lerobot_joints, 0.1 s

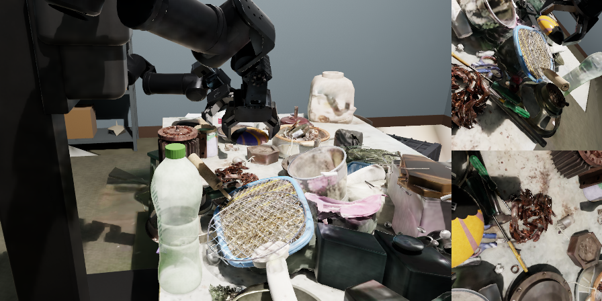R joints -12 -87 34 -126 -33 28 45, 334 -281 202, 9 50 -86, 98 -17 0, 87. L joints 0 23 -21 -100 -17 -27 -70, 326 7 166, -4 -89 -45, -78 31 -55, 106. Camera 133 -1102 476, 16 92 -34, 99 -17 1
{"right_j1.pos": -12.0, "right_j2.pos": -86.8, "right_j3.pos": 34.4, "right_j4.pos": -125.7, "right_j5.pos": -33.5, "right_j6.pos": 28.0, "right_j7.pos": 44.8, "right_grip.pos": 82, "left_j1.pos": 0.0, "left_j2.pos": 23.1, "left_j3.pos": -20.8, "left_j4.pos": -99.7, "left_j5.pos": -17.3, "left_j6.pos": -26.8, "left_j7.pos": -70.2, "left_grip.pos": 100}

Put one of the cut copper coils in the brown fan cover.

{"right_j1.pos": -12.0, "right_j2.pos": -86.8, "right_j3.pos": 34.4, "right_j4.pos": -125.7, "right_j5.pos": -33.5, "right_j6.pos": 28.0, "right_j7.pos": 44.8, "right_grip.pos": 43, "left_j1.pos": -13.8, "left_j2.pos": 20.4, "left_j3.pos": -32.7, "left_j4.pos": -96.7, "left_j5.pos": -28.7, "left_j6.pos": -37.5, "left_j7.pos": -70.1, "left_grip.pos": 100}
